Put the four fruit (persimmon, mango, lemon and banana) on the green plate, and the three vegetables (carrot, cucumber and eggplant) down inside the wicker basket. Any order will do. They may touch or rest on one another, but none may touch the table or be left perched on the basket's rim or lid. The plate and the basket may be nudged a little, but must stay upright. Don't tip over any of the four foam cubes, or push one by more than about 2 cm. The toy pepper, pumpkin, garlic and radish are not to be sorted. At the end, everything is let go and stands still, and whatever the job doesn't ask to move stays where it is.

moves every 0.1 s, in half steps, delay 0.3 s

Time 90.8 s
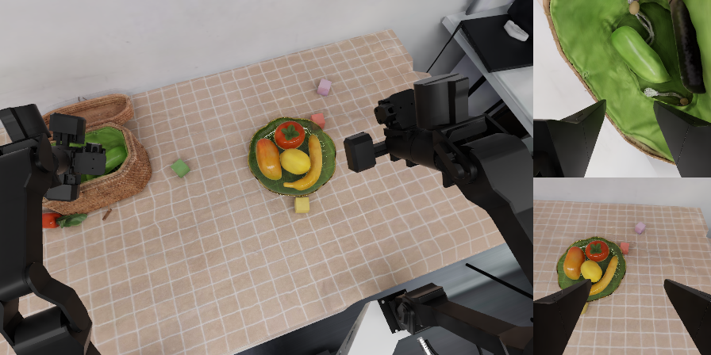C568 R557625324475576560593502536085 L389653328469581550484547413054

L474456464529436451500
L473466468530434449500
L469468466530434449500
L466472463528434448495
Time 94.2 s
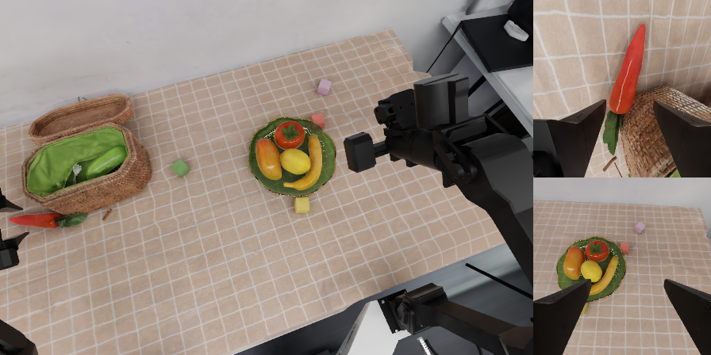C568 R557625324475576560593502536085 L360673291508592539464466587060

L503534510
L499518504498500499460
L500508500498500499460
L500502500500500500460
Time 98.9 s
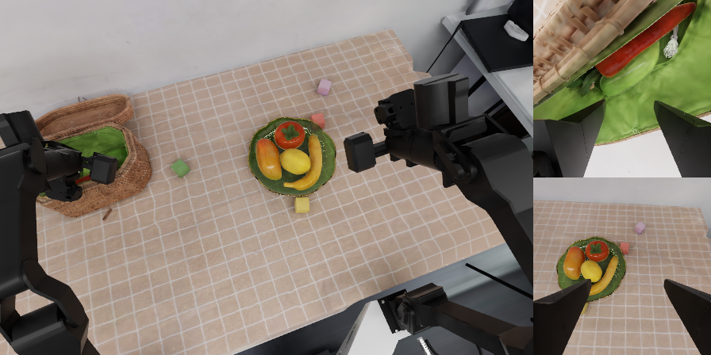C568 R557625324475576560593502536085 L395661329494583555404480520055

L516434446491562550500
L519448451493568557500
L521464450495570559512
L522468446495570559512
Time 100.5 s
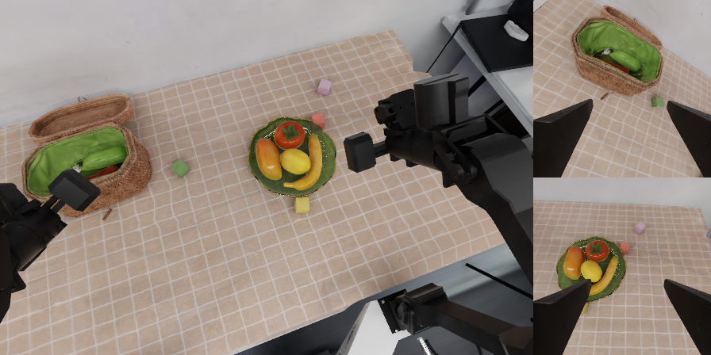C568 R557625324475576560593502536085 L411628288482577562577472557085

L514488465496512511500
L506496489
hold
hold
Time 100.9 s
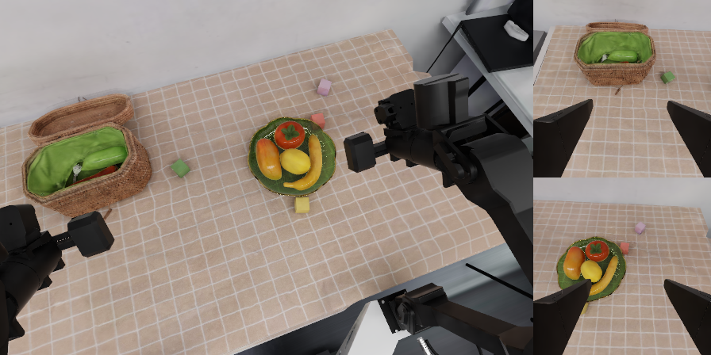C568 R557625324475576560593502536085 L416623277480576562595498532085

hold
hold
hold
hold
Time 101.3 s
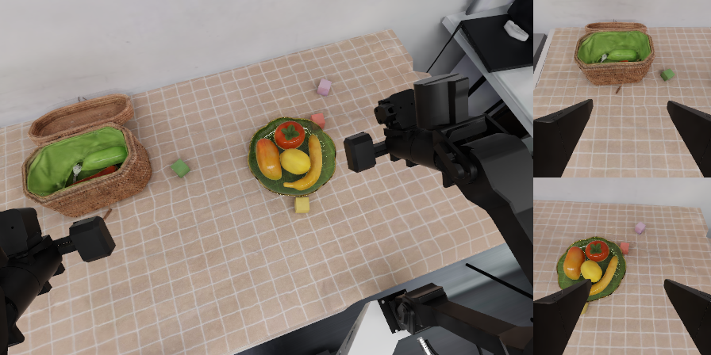C568 R557625324475576560593502536085 L417623277480576562595499531085

hold
hold
hold
hold
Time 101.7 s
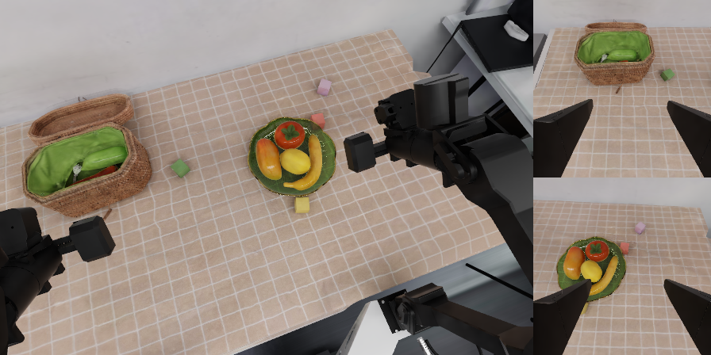C568 R557625324475576560593502536085 L416623277480576562595499531085

hold
hold
hold
hold
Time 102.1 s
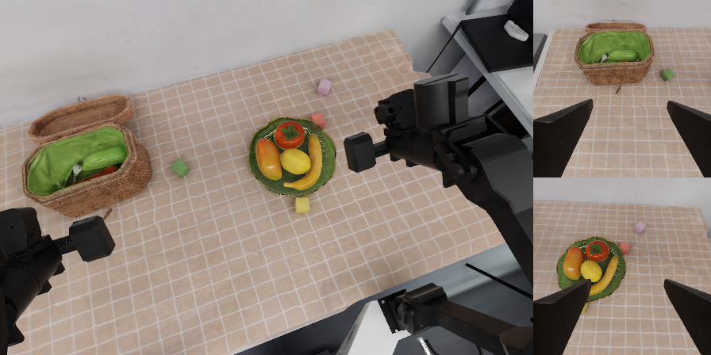C568 R557625324475576560593502536085 L416623277480576562595499531085

done
